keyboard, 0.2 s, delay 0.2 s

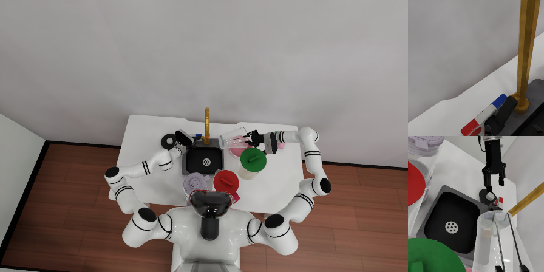R 225 1054 467, -67 69 27, -17 -50 85, 24. L -83 1144 490, 28 75 60, 77 20 -60, 57. Camera 1345, 0 91 42, 100 0 0

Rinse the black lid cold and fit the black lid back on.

R> d4 w1 j2 x24 L> a6 f1 w1 x1
